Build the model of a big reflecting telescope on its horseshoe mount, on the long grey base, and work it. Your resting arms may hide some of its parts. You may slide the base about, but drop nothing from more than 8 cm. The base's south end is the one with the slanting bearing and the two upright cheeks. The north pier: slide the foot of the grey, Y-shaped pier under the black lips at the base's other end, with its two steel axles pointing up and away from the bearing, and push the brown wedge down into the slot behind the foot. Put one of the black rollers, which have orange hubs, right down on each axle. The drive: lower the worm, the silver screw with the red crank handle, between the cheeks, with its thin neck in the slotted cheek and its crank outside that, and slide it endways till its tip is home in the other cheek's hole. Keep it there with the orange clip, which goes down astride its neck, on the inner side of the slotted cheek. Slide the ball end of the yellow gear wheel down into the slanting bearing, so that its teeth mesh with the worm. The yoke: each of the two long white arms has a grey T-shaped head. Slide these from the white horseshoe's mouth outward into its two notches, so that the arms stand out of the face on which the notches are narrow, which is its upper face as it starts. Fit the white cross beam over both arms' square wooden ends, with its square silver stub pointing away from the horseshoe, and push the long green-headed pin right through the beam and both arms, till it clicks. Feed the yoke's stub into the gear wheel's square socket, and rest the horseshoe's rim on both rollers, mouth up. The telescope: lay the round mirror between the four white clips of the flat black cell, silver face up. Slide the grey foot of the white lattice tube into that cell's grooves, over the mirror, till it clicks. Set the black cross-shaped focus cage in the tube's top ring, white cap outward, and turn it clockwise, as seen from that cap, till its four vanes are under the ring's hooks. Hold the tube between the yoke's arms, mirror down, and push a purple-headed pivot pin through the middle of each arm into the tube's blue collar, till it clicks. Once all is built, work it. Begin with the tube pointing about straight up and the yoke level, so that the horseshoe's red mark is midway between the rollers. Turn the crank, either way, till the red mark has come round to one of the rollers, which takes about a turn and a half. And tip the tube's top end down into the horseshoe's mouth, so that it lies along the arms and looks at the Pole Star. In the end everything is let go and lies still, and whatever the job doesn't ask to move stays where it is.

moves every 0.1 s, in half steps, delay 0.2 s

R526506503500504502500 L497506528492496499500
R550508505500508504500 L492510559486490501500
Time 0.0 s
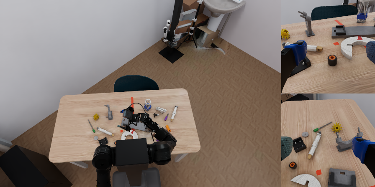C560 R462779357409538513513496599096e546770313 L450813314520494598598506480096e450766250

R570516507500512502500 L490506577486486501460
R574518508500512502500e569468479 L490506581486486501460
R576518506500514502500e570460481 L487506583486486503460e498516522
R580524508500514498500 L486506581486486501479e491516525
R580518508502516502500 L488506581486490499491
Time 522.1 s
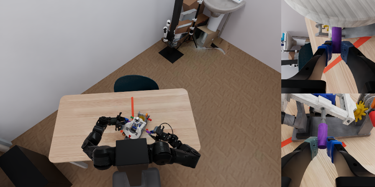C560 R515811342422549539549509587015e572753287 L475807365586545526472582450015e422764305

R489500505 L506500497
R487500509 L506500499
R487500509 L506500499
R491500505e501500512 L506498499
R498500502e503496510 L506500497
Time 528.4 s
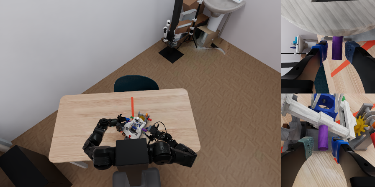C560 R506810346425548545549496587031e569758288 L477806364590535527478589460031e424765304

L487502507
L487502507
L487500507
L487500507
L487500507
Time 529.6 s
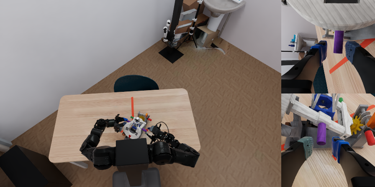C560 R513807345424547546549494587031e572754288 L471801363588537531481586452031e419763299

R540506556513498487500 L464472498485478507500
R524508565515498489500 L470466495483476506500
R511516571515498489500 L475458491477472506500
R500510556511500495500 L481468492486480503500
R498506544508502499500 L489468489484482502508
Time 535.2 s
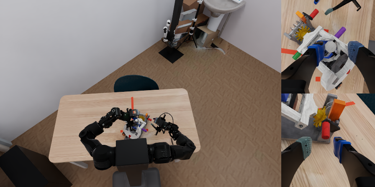C560 R522812365429551549544477587036e568757299 L493780352565576505521488403039e420751318

L489502505
L489500507
L489500507
L489500507
L489500507
L489500507
L491500505
L494500503
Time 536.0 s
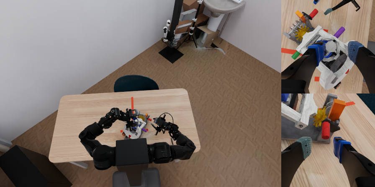C560 R522812365429551549544477587036e568757299 L492780352565576505522488403039e420752317

L498500504
hold
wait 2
L488482499
L478466496
L464454496500496496500
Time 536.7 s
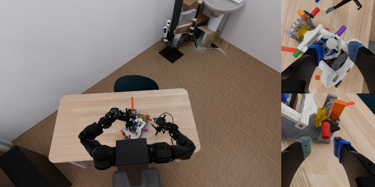C560 R522812365429551549544477587036e568757299 L491780352564577505522488403039e418751316

L456450501503494494500
L443474502508486485500
L438494502515480475500
L430518495511476475500
L431530491509476475500
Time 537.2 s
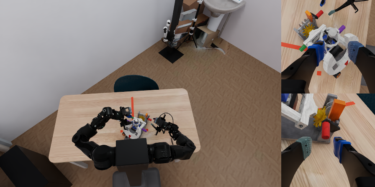C560 R522812365429551549544477587036e568757299 L481770353573567515528491404039e411747308

L432532493511478475500
L431536489511480475500
R496504504 L431538489511480475500
R491508509 L431542491510478477500
R488508515 L431544489510478477500
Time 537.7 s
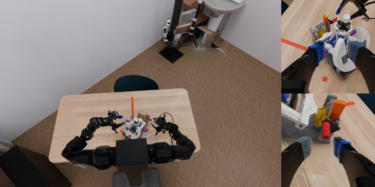C560 R522812365429551549544477587036e568758299 L467773353582542538543497410039e403744289

R484508516 L431544489512478477500
R484508514 L429548489512478479500
R485510511 L429548491514476479500e503508488
R489508507 L454534493507484487500e502504500
R489506505 L461538484503488490500
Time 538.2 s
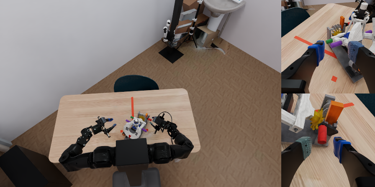C560 R519813368429550550545476586036e566760301 L449781353579517558559500419039e403744281

R491506505e499498512 L451532485509484487500
R492506503e499498512 L444542482507480487500
R498502504 L457542467501486490500
R502500504 L468534463501492492500
L472528461499494494500
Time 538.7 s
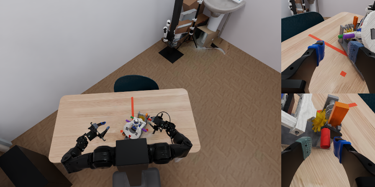C560 R517814369429550549544477587036e565760303 L438788349573506568568499427039e404746280

L477524469498496496500e500500502
L482518476498496496500e499500506
R502502502500500498494 L484510482502498498500
R500500502500500500494 L483498490506498499500
R500500502500500500488 L487502489
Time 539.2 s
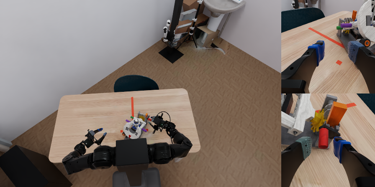C560 R517814369429550549544477587034e565760303 L433793341571503571571496429039e405747279

R500502500500500500488 L489504487504498498500
R500500500500500500488 L489504487
R498500498500500500489 L491506485
R498500498500500500490 L495506487502500498500
R500502500500500500492 L497504492
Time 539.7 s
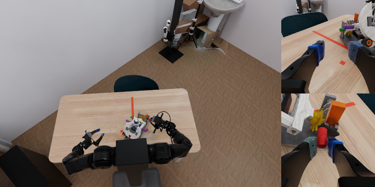C560 R518815369430551550544476587014e565760303 L430793339570500571571498430039e405748278

R498500500500500500493 L500504498
R498500500500500500495
R498500498500500500504
hold
hold
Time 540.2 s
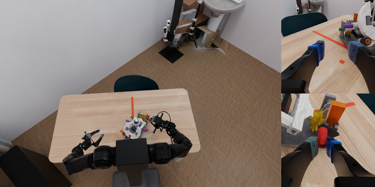C560 R518815369430551550544476587014e565760303 L430794338570499571571498430039e405748278

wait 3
R498504498
R496508496
R496514496
R495520493
R498522498
R500524502
